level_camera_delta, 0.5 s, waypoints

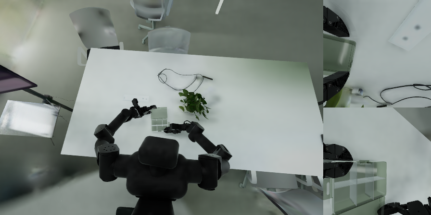R 40 1316 198, -71 71 -3, -4 0 100, 2. L -74 1319 404, 63 71 33, 63 -71 32, 80. Camera 1360, 0 95 31, 100 0 0

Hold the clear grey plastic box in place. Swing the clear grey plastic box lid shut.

R500500500500500500498 L504480506500500500501
